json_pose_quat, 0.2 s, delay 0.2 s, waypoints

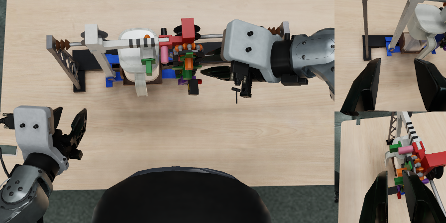R 281 -40 281, 11 80 -59, 99 -13 0, 15. L 218 181 205, 81 -20 -56, -10 -98 20, 38. Camera 109 20 821, 18 0 -98, 2 -100 0
{"right": {"position": [0.281, -0.040, 0.281], "rotation": [0.297, -0.670, -0.589, -0.340], "gripper": 0.015}, "left": {"position": [0.218, 0.181, 0.205], "rotation": [0.112, 0.882, 0.001, 0.458], "gripper": 0.038}}

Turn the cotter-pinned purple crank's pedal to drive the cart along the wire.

{"right": {"position": [0.267, -0.053, 0.276], "rotation": [0.321, -0.696, -0.485, -0.422], "gripper": 0.014}, "left": {"position": [0.222, 0.246, 0.205], "rotation": [0.098, 0.875, -0.114, 0.460], "gripper": 0.040}}
